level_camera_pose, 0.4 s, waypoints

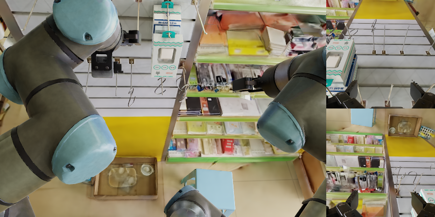R 292 509 397, -5 87 48, -100 -1 -7, 87. L -93 435 466, -4 75 66, -100 0 -6, 88. Camera 2081, 8 85 53, 100 -9 0
R573627349495587548400499493087 L477609366496575566400500494088

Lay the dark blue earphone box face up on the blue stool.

L498604375495571570400500494088
